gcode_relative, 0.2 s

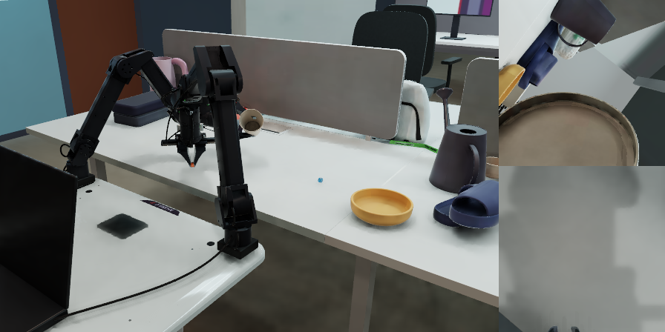R 223 48 56, 18 17 -97, 70 -72 0, 10. L 446 -13 126, 34 -94 -10, 59 13 80, 60. Camera -687 -853 575, 74 56 -39, 60 -80 0

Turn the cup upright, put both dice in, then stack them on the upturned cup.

T1 G91 G1 X23.1 Y-35.9 Z28.1 A3.9 B-4.5 C-2.8 S0.3
T2 G91 G1 X0.0 Y0.0 Z0.0 A0.0 B0.0 C0.0 S58.1
